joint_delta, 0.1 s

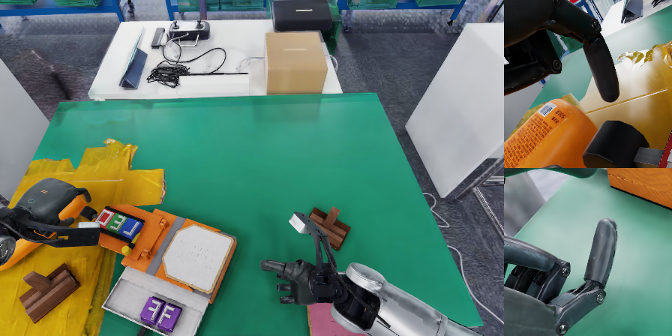R joints -29 -22 62 -81 -76 -27 31, 359 -61 73, 4 99 -10, 15 -11 -98, 28, tips 75 130 61, 55 129 143, 33 95 74, 11 104 76, -11 113 68. L joints -42 38 -53 -49 -40 7 -17, 502 391 89, 30 -4 -95, -78 56 -27, 48, tips 52 -122 99, 2 -145 152, -10 -96 73, -31 -98 75, -50 -97 68. Camera 153 -23 734, 59 -2 -81, -2 -100 1

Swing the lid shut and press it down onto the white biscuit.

R500500500500500500500505t499500500i500499500r500500500 L482450494598489539468504t500500500i500501500m500500500
